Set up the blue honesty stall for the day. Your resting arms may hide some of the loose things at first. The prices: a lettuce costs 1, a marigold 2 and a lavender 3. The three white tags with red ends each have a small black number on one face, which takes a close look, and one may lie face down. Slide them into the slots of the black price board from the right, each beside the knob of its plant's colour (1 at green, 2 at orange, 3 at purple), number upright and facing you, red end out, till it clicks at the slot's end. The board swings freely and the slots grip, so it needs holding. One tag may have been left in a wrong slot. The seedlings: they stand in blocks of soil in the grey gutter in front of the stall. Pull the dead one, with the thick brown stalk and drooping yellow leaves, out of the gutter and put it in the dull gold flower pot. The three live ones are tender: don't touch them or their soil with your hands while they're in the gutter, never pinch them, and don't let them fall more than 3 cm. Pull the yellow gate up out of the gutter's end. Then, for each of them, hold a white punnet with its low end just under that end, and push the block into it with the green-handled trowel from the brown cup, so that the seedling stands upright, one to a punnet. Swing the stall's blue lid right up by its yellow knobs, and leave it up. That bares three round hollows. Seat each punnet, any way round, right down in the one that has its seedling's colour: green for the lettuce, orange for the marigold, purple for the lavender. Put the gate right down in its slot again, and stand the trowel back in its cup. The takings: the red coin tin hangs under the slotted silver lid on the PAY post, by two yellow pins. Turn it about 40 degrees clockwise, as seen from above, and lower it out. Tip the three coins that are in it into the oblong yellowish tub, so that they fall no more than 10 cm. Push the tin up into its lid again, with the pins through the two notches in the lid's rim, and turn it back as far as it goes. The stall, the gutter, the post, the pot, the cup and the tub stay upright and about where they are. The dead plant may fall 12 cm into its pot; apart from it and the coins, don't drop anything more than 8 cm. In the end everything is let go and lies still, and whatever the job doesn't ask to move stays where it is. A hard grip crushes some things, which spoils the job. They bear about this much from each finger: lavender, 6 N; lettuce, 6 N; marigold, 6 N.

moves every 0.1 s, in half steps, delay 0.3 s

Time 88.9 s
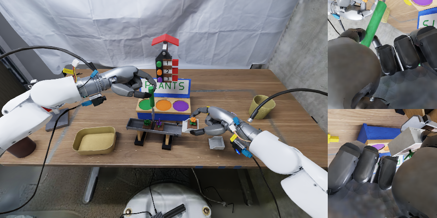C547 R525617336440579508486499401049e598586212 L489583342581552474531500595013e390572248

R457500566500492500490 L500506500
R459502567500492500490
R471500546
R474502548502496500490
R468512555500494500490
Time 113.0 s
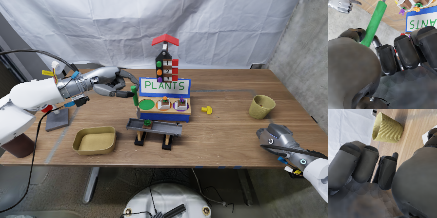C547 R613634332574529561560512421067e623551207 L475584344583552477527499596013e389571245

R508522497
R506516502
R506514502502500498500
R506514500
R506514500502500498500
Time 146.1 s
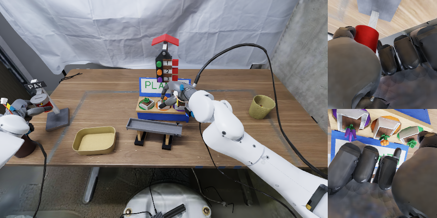C547 R501615365465593509481503402038e588592260 L364626366519577560403504525044e398580228

R560482525501500488500 L496498500500516500490
R577480534501500484500 L496498498500518500490
R556478530503502488500 L496498498500512500490
R552486530503502488500 L496498498500512500490
R559496532501500484500 L496498500502514500490
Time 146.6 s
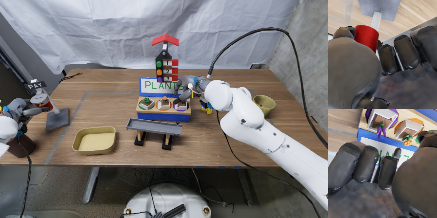C547 R516613369475596507481502402038e597586263 L364626366526578557407504538044e394576226

R573500538500500480500 L496498500502516500490
R553492532501500488500 L496498498500512500490
R548496530501500488500 L496498498500512500490
R557504532501500482500 L496498500500514500490
R567510537500500478500 L496498500500516500490
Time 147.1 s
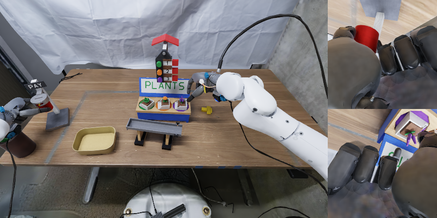C547 R529615374487599504482501402038e603580266 L363626366533577554412504548044e392573226

R546502529501500486500 L496498500500512500490
R542506529501500486500 L496498500500512500490
R547516532499500482500 L498498502500516500490
R557524538498500478500 L496498502500518500490
R539510531501500486500 L498498502500512500490
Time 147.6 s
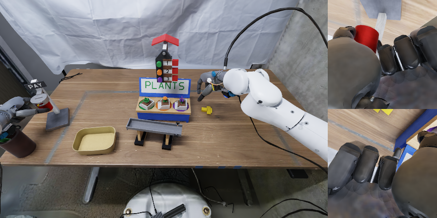C547 R542620379500600501482501402038e606576269 L363626366539577550419504558044e389571228

R522524528499500486500 L498498502500510500490
R514542531499498484500 L498498502500514500490
R512556531499498482500 L498498502502518500490
R506530524501498488500 L498498502502512498490
R495528518502498494500 L498504502
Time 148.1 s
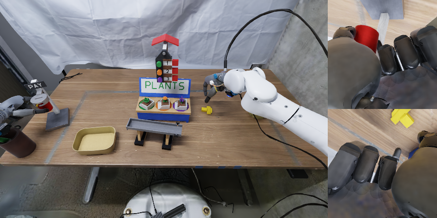C547 R552631385515599496482499402038e604574273 L363626366545578544427504568044e388569232

R493528519 L498508502
R495536514502498496500 L500510502
R495528512 L500508502
R493520513 L500508502
R493510515504500498500 L500506502
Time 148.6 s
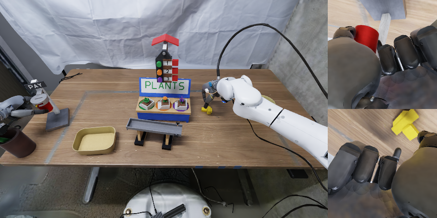C547 R554643387522597494482498402038e600576276 L362627366548577542431504572044e387568235

R495504512
R491494511 L500506500500498500490
R495486512 L500510500500496500490
R495484512 L500516500
R495484512 L500518500500494500490
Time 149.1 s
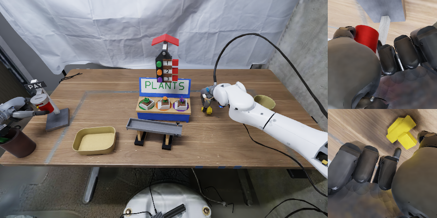C547 R553649387524597493482497402038e597578277 L362629366548577542431504572044e388569236

R495484512 L502514502
R495484512 L506506502
R495488510 L506502502
R496492506 L502498502
R498496504 L502498502
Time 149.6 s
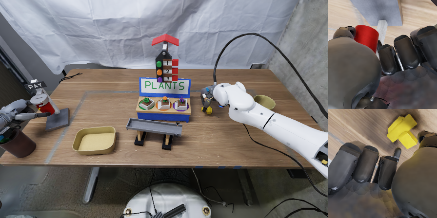C547 R553648388524597494482499402038e597578277 L362633366546578543428504570044e389570236

R500496502 L502498502
L502498502
L502498502
hold
hold
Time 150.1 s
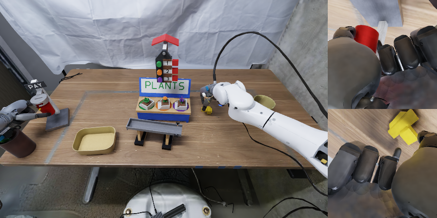C547 R552647389524597495482499402038e597578277 L362633366546577543428504569044e389571234

R500510502 L508500495502484504490
R500522502 L513502489505468508490
R498526500 L526506478505462508490
R496526496 L526506478504462506490
R498526494 L525502482506462506490
R497528492 L525502484506462506490
R497520492498500500461 L538504477499472514490
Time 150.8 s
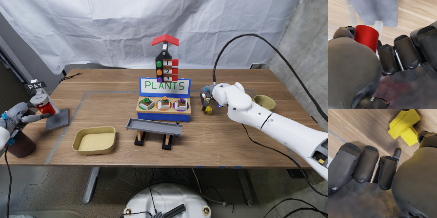C547 R553649390524597496482500402038e596578278 L364633363529578556413497549044e393575226

R496512494498500500461 L546502474494484523490
R498508496498500500483 L548498476490504527490
R498508494498500500483 L546504474484516527490
R497478492498500502483 L536504473482518527490
R495448490 L532504475484518525490
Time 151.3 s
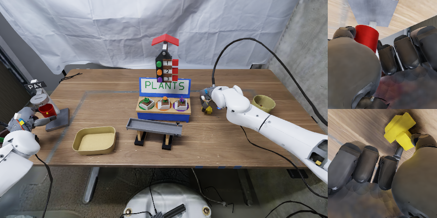C547 R553652390524597496482500402019e595579277 L371633358505580559407483531044e399580221

R498436498502500504490 L527506480487516519490
R485440485505500518490 L528504476486516521490
R473448466506500532490 L530502474482518527490
R484474469504500522490 L523502482487514519490
R485484467504500522490 L525504480487514519490
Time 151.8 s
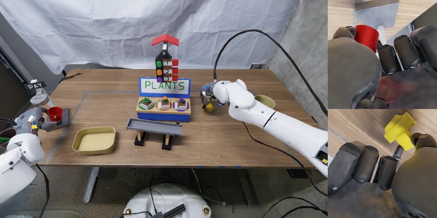C547 R550642388518598496482499402019e599578275 L378632353495587549417469547044e393573219

R473480460506500532490 L528504474484518525490
R468474450507500538490 L538502473482522529490
R470478446505500538490 L538504471480522530490
R470478446507500538490 L538504469480522530490
R470478448507500538490 L538504469480522532490
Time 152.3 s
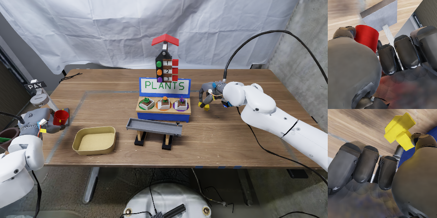C547 R543634379491600501482500402019e605579263 L384632349482590540434459563044e387563222

R470480446505500538490 L536504469480522532490
R470480446505500538490 L538504471480522530490e486466525
R468480446505500538490 L536500473480522530490e490474521
R466480446505500538490 L534506469480520530490
R468478448505500538490 L532506471482520531490
